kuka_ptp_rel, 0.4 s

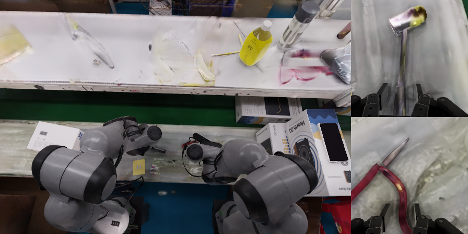R joints 20 8 8 -159 -58 167 114, 320 -109 16, 18 -11 -98, -51 -86 0, 40. L joints -9 9 -10 -154 48 153 -143, 359 208 16, 7 30 -95, 98 -20 0, 47. Camera 73 2 1204, 37 1 -93, 3 -100 0

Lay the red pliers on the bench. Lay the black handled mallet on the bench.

R: PTP_REL {A1 -0.88, A2 -7.17, A3 3.53, A4 -3.26, A5 15.87, A6 -2.27, A7 -13.37}
R: GRIP(40.4)
L: PTP_REL {A1 0.78, A2 -6.08, A3 -1.69, A4 -1.90, A5 -8.66, A6 -2.35, A7 8.19}
L: GRIP(47.0)
